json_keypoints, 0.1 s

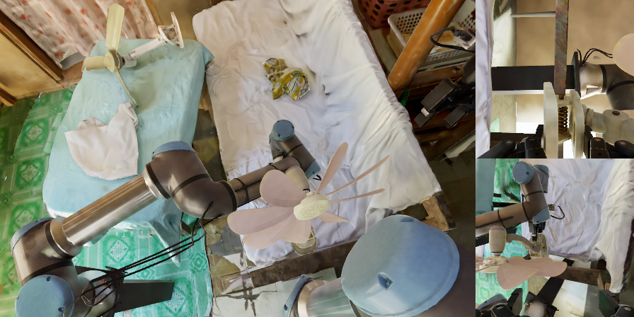R 469 -449 477, -30 24 -92, 32 -89 -33, 87. L 337 -222 27, -97 -26 0, -1 3 100, 45. Camera 114 -103 1026, 38 10 -92, 13 -99 -5
{"right": {"points": [505.7, -477.4, 587.6, 452.2, -401.0, 494.9, 486.2, -496.3, 459.0]}, "left": {"points": [452.4, -191.4, 27.6, 336.1, -221.5, 59.6, 336.9, -223.4, -5.6]}}

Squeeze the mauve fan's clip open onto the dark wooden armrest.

{"right": {"points": [505.5, -477.3, 587.5, 452.1, -400.9, 494.8, 486.2, -496.4, 458.9]}, "left": {"points": [434.2, -199.3, 33.3, 318.1, -230.0, 46.6, 318.5, -231.0, 18.7]}}
